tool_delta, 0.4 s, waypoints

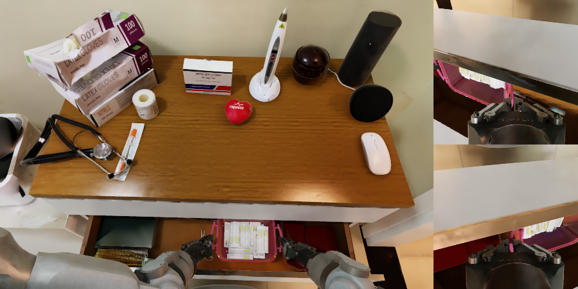R 209 904 173, -28 81 51, -94 -34 3, 8. L -10 890 178, 36 77 53, -91 41 3, 6. Camera 627, 1 87 49, 100 -1 0

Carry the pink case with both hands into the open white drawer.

R504502502500501500492 L501503501500500500494
